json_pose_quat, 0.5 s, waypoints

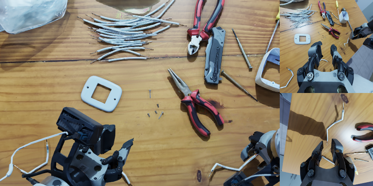R 224 -239 37, -10 15 -98, 82 57 0, 25. L 273 35 139, 57 -61 -55, -53 -78 32, 26. Camera 216 2 902, 19 -1 -98, -7 -100 0
{"right": {"position": [0.224, -0.239, 0.037], "rotation": [0.080, -0.462, -0.882, -0.043], "gripper": 0.025}, "left": {"position": [0.273, 0.035, 0.139], "rotation": [0.273, 0.860, -0.186, 0.390], "gripper": 0.026}}

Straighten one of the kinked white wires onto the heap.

{"right": {"position": [0.225, -0.239, 0.031], "rotation": [0.080, -0.462, -0.882, -0.042]}, "left": {"position": [0.272, 0.034, 0.138], "rotation": [0.273, 0.860, -0.186, 0.388], "gripper": 0.025}}
